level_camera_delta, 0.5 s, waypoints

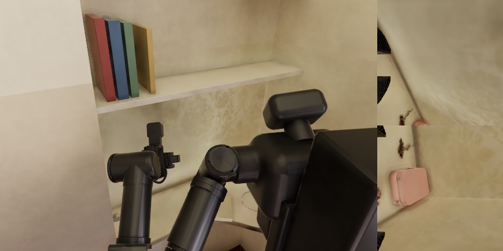R 487 723 849, -27 28 92, 96 2 27, 105. L -68 580 793, 18 54 82, 98 -18 -10, 27. Camera 914, 0 48 88, 100 0 0

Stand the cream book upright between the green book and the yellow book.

L586671567476510515501
